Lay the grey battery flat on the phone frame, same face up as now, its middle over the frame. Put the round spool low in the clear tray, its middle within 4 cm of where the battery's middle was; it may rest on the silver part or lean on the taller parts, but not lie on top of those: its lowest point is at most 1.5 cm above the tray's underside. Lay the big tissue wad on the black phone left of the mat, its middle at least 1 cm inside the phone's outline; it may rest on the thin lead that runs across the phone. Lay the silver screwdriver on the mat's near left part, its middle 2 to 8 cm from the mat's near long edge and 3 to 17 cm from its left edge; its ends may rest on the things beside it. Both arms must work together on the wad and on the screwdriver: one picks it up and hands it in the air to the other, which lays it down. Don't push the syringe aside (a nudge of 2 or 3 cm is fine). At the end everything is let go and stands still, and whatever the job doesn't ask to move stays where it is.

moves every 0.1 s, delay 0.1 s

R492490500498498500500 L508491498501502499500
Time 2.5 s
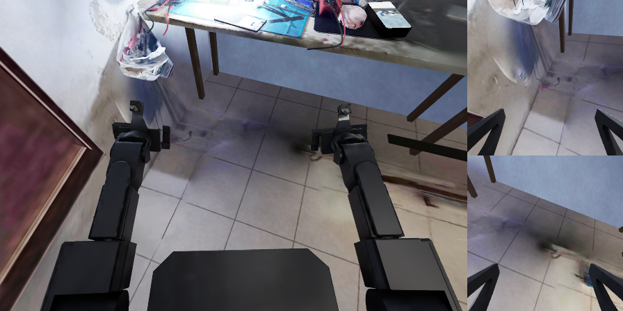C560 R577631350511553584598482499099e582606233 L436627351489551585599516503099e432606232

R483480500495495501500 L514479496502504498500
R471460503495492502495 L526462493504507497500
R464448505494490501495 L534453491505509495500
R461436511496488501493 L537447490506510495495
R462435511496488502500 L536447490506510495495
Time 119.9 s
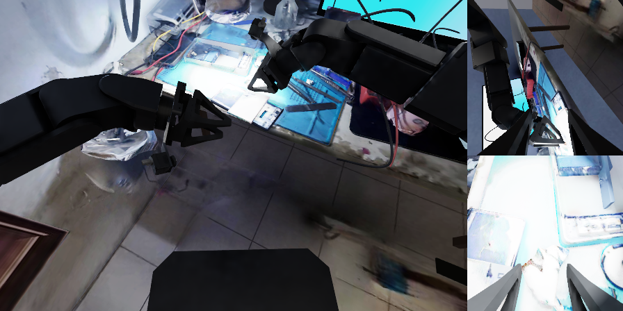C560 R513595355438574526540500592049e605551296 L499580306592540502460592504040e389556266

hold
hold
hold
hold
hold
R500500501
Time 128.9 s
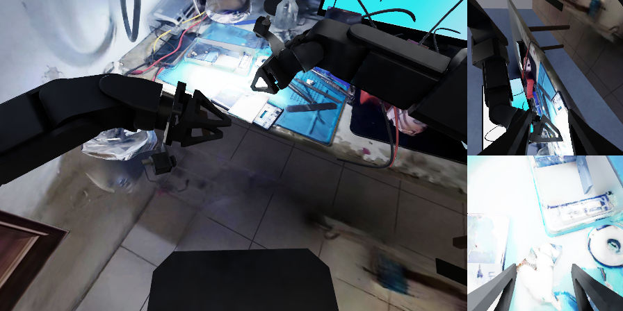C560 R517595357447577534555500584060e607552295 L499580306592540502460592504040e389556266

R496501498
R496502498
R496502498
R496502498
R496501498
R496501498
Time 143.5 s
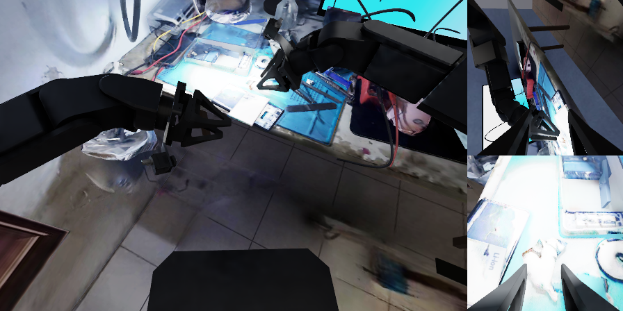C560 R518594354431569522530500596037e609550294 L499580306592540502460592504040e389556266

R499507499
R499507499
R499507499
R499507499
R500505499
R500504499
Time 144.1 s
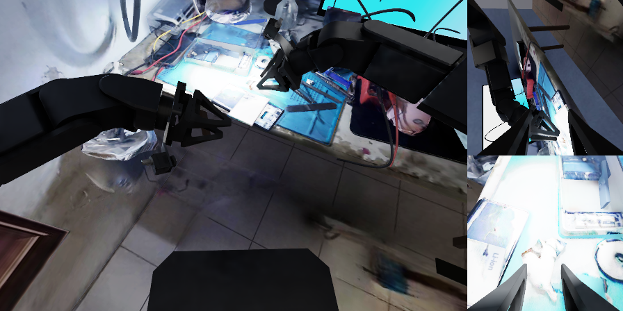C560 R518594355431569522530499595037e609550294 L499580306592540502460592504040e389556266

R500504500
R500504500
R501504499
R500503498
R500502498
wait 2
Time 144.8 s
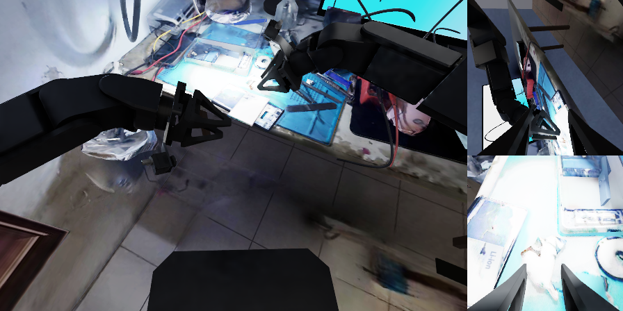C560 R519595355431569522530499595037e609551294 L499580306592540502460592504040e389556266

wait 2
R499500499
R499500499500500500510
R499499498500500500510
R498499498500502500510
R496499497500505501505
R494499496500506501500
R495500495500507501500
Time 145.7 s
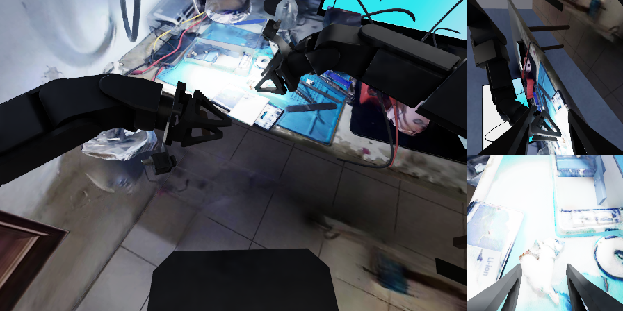C560 R517595355433569527537500593048e609552294 L499580306592540502460592504040e389556266

R498500496500504500500
R499501495
R501501498
hold
hold
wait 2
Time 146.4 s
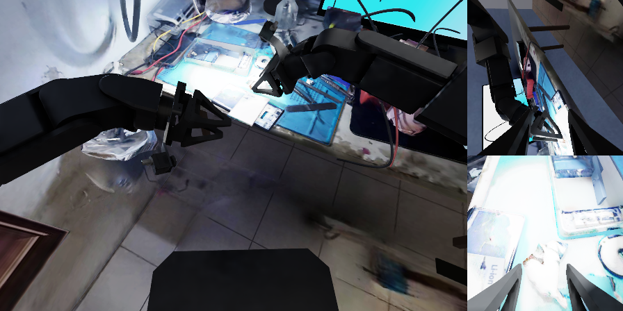C560 R516595354434569530541500591048e609553293 L499580306592540502460592504040e389556266

hold
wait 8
R501501501500500500495
R501501501500500500495
hold
hold
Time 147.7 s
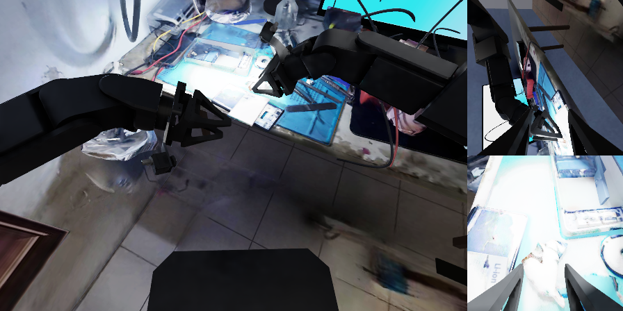C560 R516595354433568529540500592044e609553293 L499580306592540502460592504040e389556266

hold
hold
R501500501500500500495
R501500501500500500495
R501501502500501500495
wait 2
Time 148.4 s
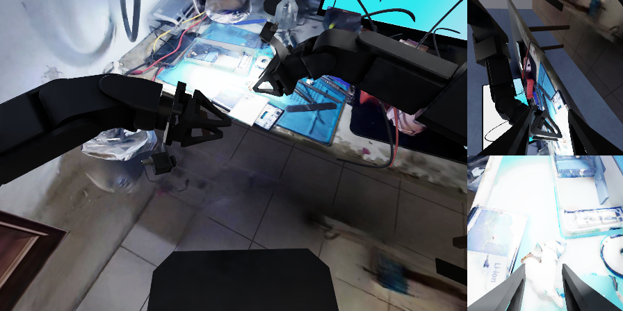C560 R516595354433568529540500592038e609553293 L499580306592540502460592504040e389556266

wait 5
R500500500
R500499500
R500497500
R500495500
R500494500
R499494500
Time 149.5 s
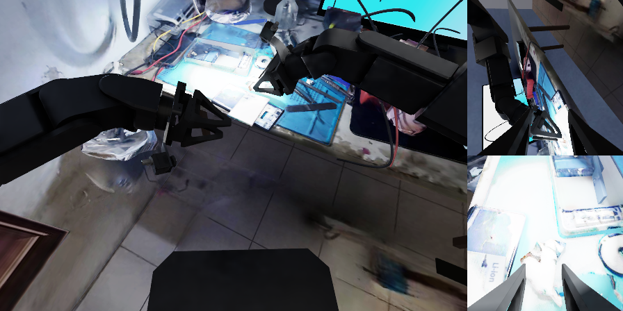C560 R517595354434569530541499591038e610553293 L499580306592540502460592504040e389556266

R499494500
R499494500
R499494499
R499494500
R498494499
R499495499
R499496499
R499496500
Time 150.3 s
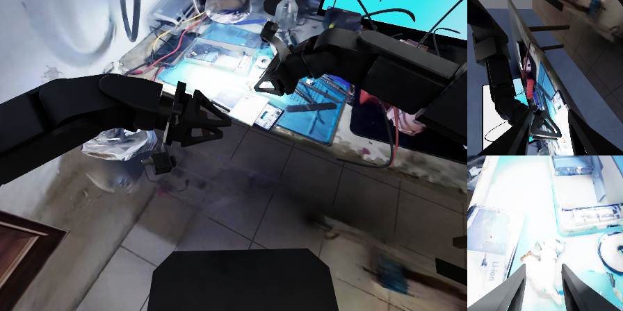C560 R517595354434569530541500591038e610553292 L499580306592540502460592504040e389556266

R498496500
R497497500
R497497500
R498497500
R498497500
R498499500
hold
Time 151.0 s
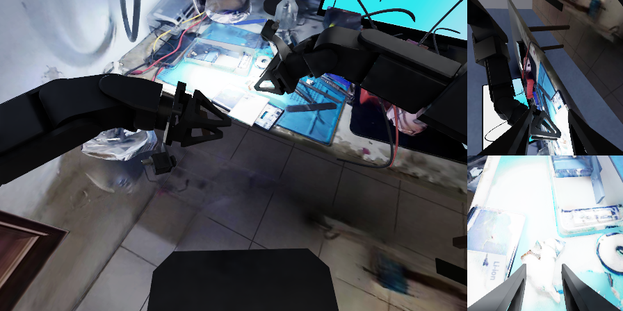C560 R517594354434569530541500591038e610553292 L499580306592540502460592504040e389556266

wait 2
R499501499
hold
R500503498
R501504498
R502505499
R503506500
R505506502
R506506504
R507506506
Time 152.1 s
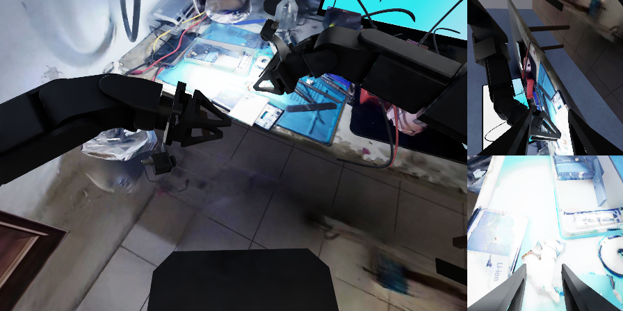C560 R517594354433568529540500592038e610553292 L499580306592540502460592504040e389556266

R506505506
R504504505
R504503504
R504503503
R503502502
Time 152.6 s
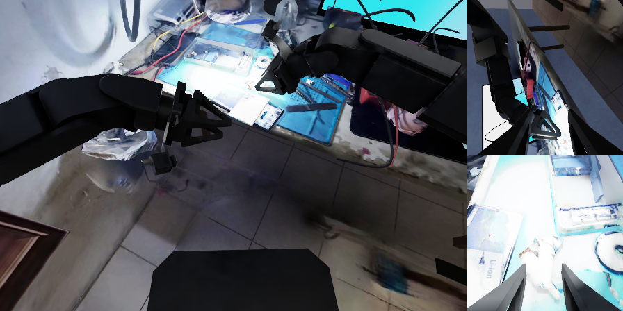C560 R518595355433569529540500592038e610553293 L499580306592540502460592504040e389556266

R502502502499501499508
R501501501500500500508
R501500500500500500512
R501501499499501499508
R497501500500501500506
R493500501
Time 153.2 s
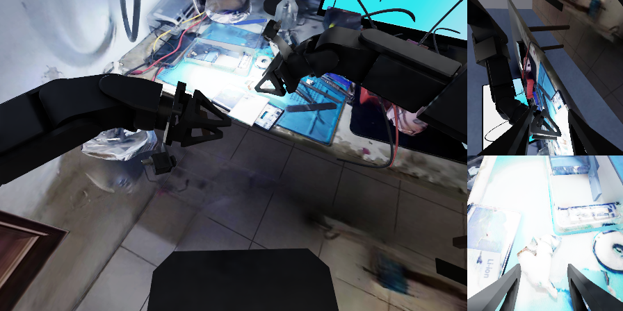C560 R518595355434569530541500591051e610553293 L499580306592540502460592504040e389556266

R492501501500501502500
R490500501
R491502500
R493503501500501501500
R494503502
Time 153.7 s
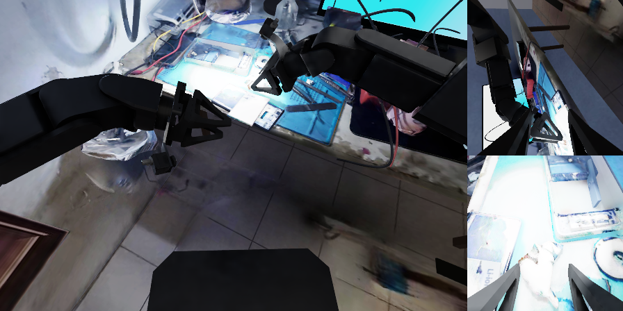C560 R516594356433567532543500590052e608553293 L499580306592540502460592504040e389556266

R495503499
R496503499
R498503499
R498503499
R498503498
R498503498
R498501499
R498501499
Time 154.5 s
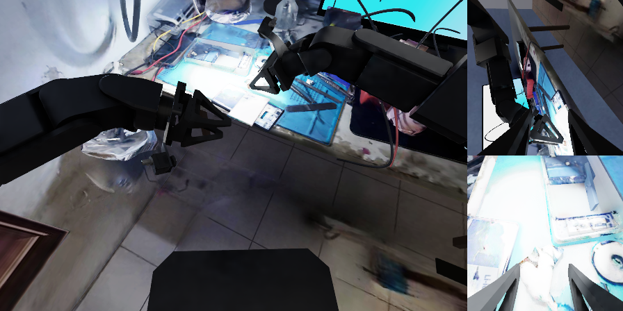C560 R515594357433567532543500590052e608554294 L499580306592540502460592504040e389556266

R499502499
R500502499
R500502499
R500502499
R500502499
R500502499
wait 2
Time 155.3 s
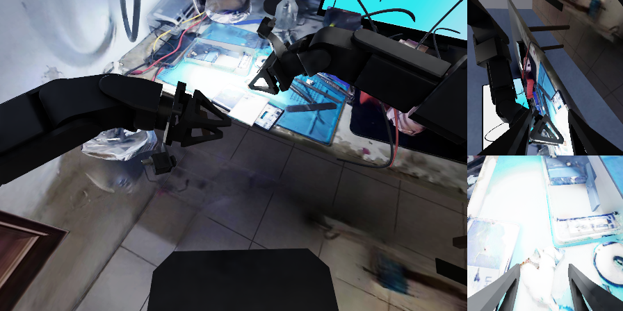C560 R515594357433567532543500590052e608554293 L499580306592540502460592504040e389556266

hold
R499501499500502500500
R499501499500503500500
R496499495501503501500
R496498495501505500500
R495499495
R494498497
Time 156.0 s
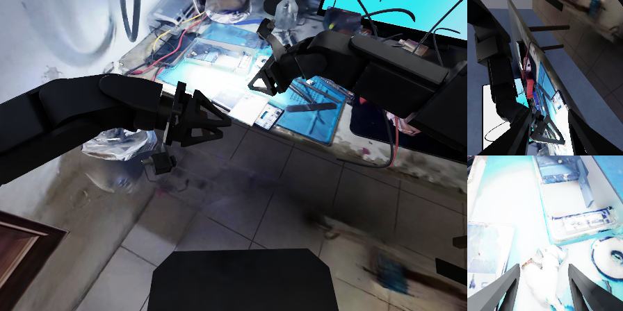C560 R514595356435567537550500587052e608556293 L499580306592540502460592504040e389556266

R496500500
R496501500
R498502501
R500503500
R500503500
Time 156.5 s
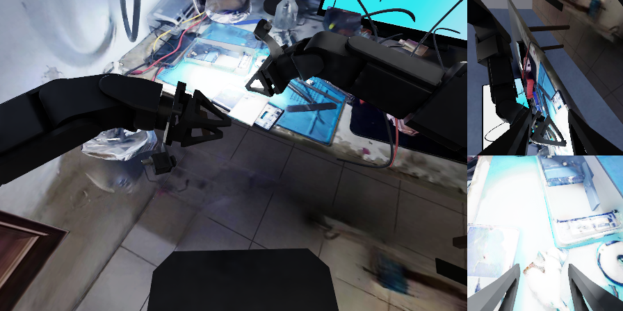C560 R513595356435567537549500587052e607556293 L499580306592540502460592504040e389556266

R500503500
R500502500
R501502500
R500502500
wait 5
R500501500
R500501501500500500495
R500501501500500500495
R500501501500500500495
R501501501500500500495
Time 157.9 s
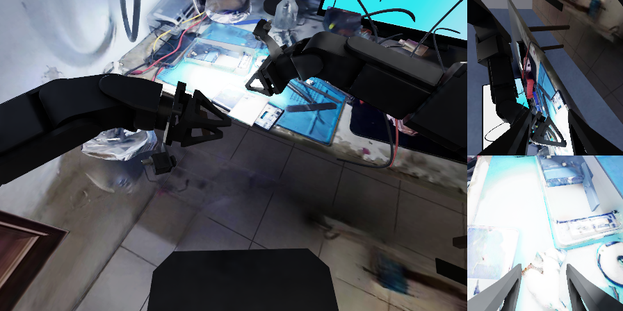C560 R513595357435566537550500587048e607556293 L499580306592540502460592504040e389556266

R501501501500500500495
hold
hold
hold
hold
hold
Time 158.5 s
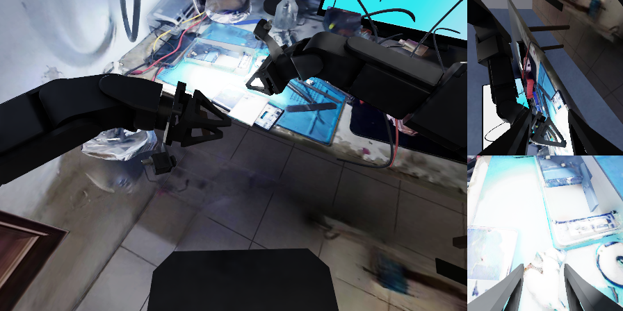C560 R513595357435566538550500587043e607556293 L499580306592540502460592504040e389556266

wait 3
R501498500
R501496500
R501495500
R501493499
R501493499
R499493499
R499493499
R499493499
R499493499
R499493499
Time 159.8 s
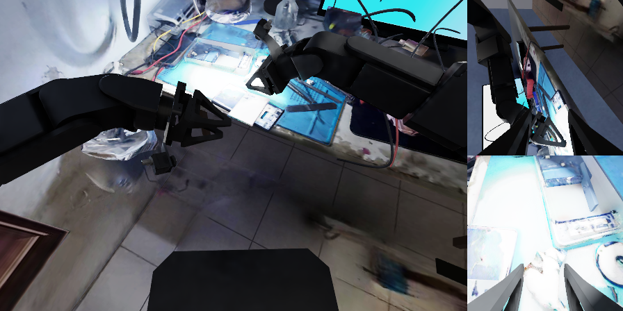C560 R513595357436567537550500587043e607556293 L499580306592540502460592504040e389556266

R498494499
R498495499
R499496500
R500497501
R500498501
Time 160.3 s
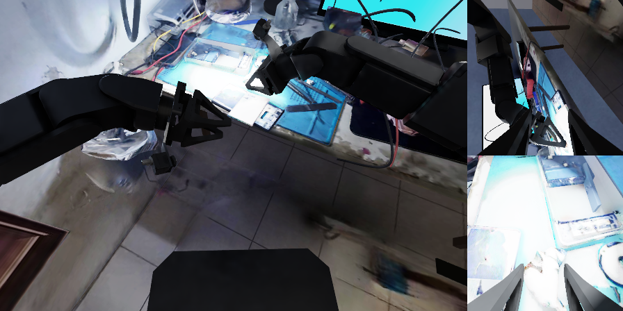C560 R513594356435567537549500587043e607556293 L499580306592540502460592504040e389556266

R500498501
R500498501
R500498501
R501498501
hold
R501499501
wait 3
R501500501
R500500501499501499500
R499500502499501498508
R498500501499500498508
R497503501499500498506
R497506500
R498507500
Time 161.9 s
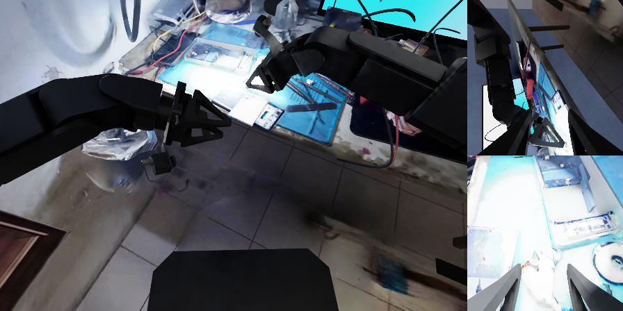C560 R513593357437568537550499587050e607555294 L499580306592540502460592504040e389556266

R498508499
R498509499
R498509499
R498509499
R498509499
R498508498
R498508499
R497508498
R498506498
R499503499
hold
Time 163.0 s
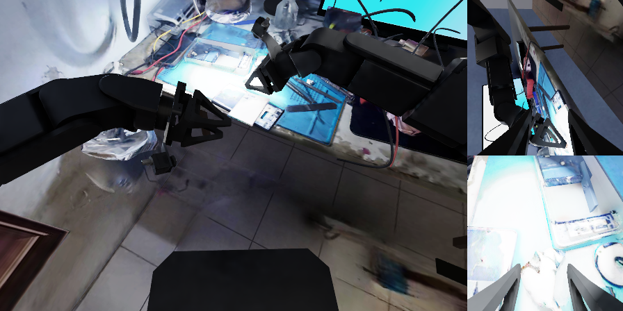C560 R513595357438569537550499586050e606556294 L499580306592540502460592504040e389556266

R500502499
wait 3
R499502499
R498502499
R498503498
R498503498
R499503498
R499502498
R499502498
R499502498499500500495
R499502498499500500495
R499502499499500500495
R500501499500500500495
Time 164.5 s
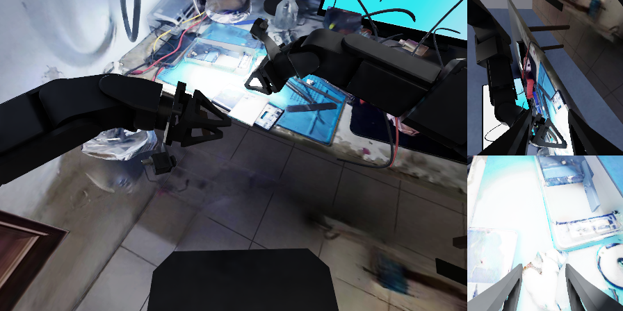C560 R512595357437569537550499586046e606556294 L499580306592540502460592504040e389556266

R500501499500500500495
R501501500500500500495
R501501500
hold
hold
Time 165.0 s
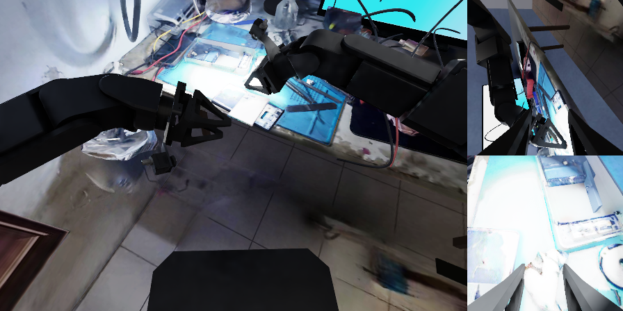C560 R512595357437568537550499587041e606556294 L499580306592540502460592504040e389556266

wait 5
R502500500
R502499499
R502497498
R502494498
R503493498
R504493498
R504493500
R502493501
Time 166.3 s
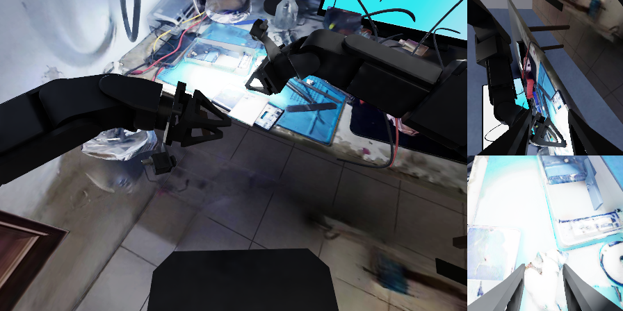C560 R513595356438569537550499587041e606556294 L499580306592540502460592504040e389556266

R502493501
R502493501
R502493501
R501494501
R500494502
R500494502
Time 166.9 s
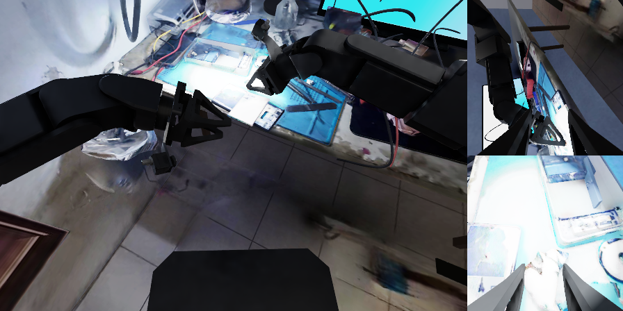C560 R513595355438569536550500587040e607556293 L499580306592540502460592504040e389556266

R500495502
R500497502
R500498501
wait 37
R500501500
R500502500
R500503500
R500505500499499500500
R500506499
